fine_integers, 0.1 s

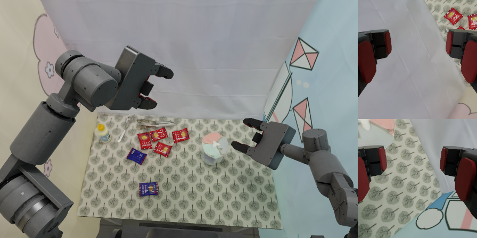R 559 -270 220, 57 31 -76, 80 -42 42, 106. L 574 116 535, 50 -29 -82, -65 50 -57, 106. Camera 37 11 1261, 49 3 -87, 6 -100 0
55928,-26986,21995,23666,16471,10473,10600,57361,11551,53478,-12348,24168,-7201,10600

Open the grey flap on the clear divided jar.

55693,-26723,21771,23716,16645,10235,10570,57191,11147,53613,-12334,24192,-7268,10600
